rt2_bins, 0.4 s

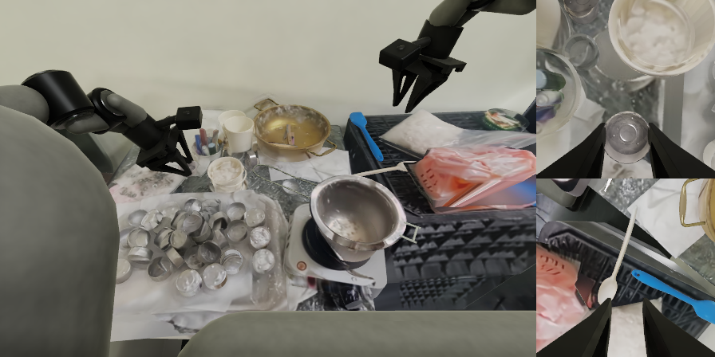R 516 -197 191, -9 15 -99, 84 54 0, 25. L 477 233 66, 10 -49 -87, -99 -9 -7, 34. Base. Camera 64 61 450, 70 0 -72, 0 -100 0

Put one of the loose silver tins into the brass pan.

0 128 128 128 128 128 128 183 128 126 131 127 129 126 164 128 128 128
